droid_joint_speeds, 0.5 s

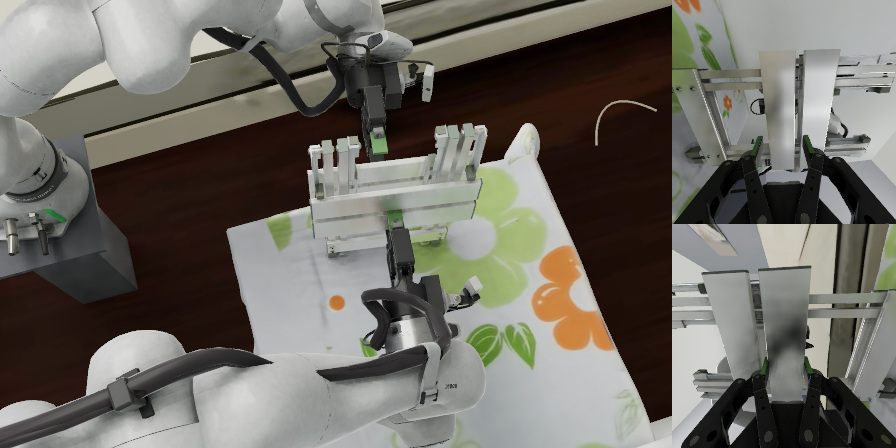R joints 4 25 -2 -123 98 96 -56, 565 -10 229, 14 99 -2, 0 -2 -100, 56. L joints -6 44 19 -100 -88 66 56, 575 92 222, -16 -98 9, 0 9 100, 66. Camera 375 -351 1439, 8 28 -96, 96 -27 0

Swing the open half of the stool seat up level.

[0.00, 0.00, 0.00, -0.01, 0.00, 0.00, 0.00, 0.82, 0.01, 0.00, -0.01, 0.00, 0.01, 0.01, 0.00, 0.27]
